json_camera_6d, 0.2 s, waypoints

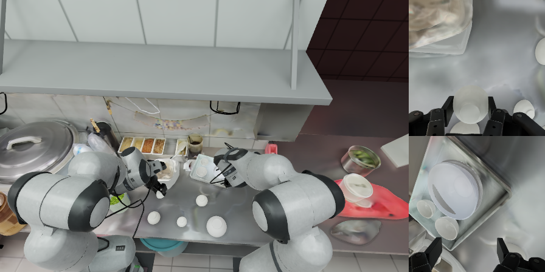R 88 231 1155, -41 39 83, 29 91 -28, 76. L -241 311 1121, 27 70 66, 90 7 -44, 50. Camera 1144, 2 -65 -76
{"right": {"position": [0.088, 0.231, 1.155], "rotation": [0.866, -0.123, 0.485, 0.289, 0.914, -0.284], "gripper": 0.076}, "left": {"position": [-0.241, 0.311, 1.121], "rotation": [0.353, -0.710, 0.610, 0.896, 0.068, -0.439], "gripper": 0.050}}

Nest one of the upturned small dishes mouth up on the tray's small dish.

{"right": {"position": [0.058, 0.232, 1.124], "rotation": [0.775, 0.039, 0.630, 0.205, 0.929, -0.309], "gripper": 0.076}, "left": {"position": [-0.207, 0.291, 1.105], "rotation": [0.347, -0.738, 0.579, 0.798, -0.093, -0.595], "gripper": 0.010}}
